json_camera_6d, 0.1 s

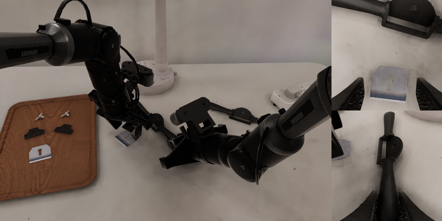R 25 68 633, -51 -1 86, 80 -38 46, 22. L -87 40 639, 13 64 76, 80 38 -46, 54. Camera 468, 0 -77 -64
{"right": {"position": [0.025, 0.068, 0.633], "rotation": [-0.320, -0.925, -0.204, 0.801, -0.379, 0.463], "gripper": 0.022}, "left": {"position": [-0.087, 0.040, 0.639], "rotation": [0.583, -0.666, 0.465, 0.802, 0.379, -0.462], "gripper": 0.054}}

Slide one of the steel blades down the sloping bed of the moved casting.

{"right": {"position": [0.025, 0.068, 0.632], "rotation": [-0.319, -0.925, -0.205, 0.801, -0.379, 0.463], "gripper": 0.018}, "left": {"position": [-0.088, 0.042, 0.640], "rotation": [0.581, -0.662, 0.473, 0.804, 0.376, -0.461], "gripper": 0.054}}
